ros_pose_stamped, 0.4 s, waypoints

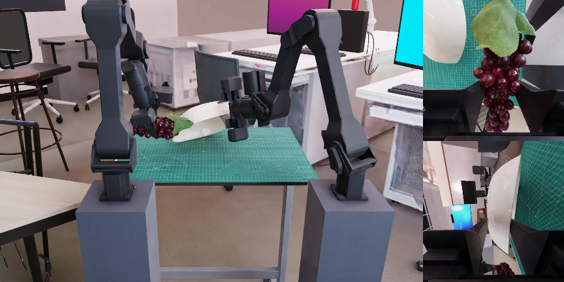R 409 15 155, 81 53 -25, -21 -14 -97, 36. L 308 209 128, 12 -24 -96, -99 0 -12, 41. Camera -744 51 509, 93 0 -37, 0 -100 0
right_pose: {position: {x: 0.4094, y: 0.0151, z: 0.1553}, orientation: {x: -0.696, y: 0.378, z: -0.290, w: 0.537}}
right_gripper: {position: 0.0355}
left_pose: {position: {x: 0.3077, y: 0.2091, z: 0.1277}, orientation: {x: 0.696, y: -0.705, z: 0.127, w: 0.044}}
left_gripper: {position: 0.0412}

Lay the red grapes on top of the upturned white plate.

right_pose: {position: {x: 0.4020, y: 0.0104, z: 0.1463}, orientation: {x: -0.712, y: 0.387, z: -0.278, w: 0.516}}
right_gripper: {position: 0.0858}
left_pose: {position: {x: 0.3074, y: 0.2090, z: 0.1270}, orientation: {x: 0.693, y: -0.708, z: 0.125, w: 0.046}}
left_gripper: {position: 0.0324}
